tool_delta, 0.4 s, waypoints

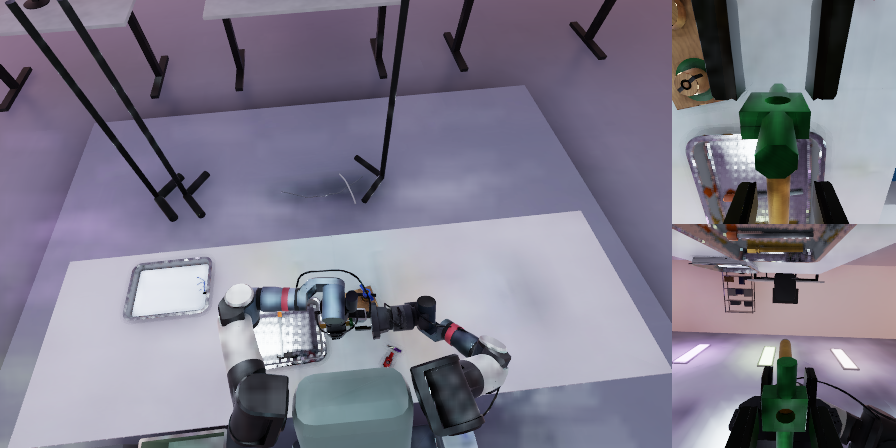R 40 1229 367, -100 4 -8, 8 3 -100, 31. L -30 1220 355, 0 100 0, 9 0 -100, 33. Camera 1422, -2 85 53, 100 2 0

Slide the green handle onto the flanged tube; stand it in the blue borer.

R500500500500500500469 L500500490500500499504
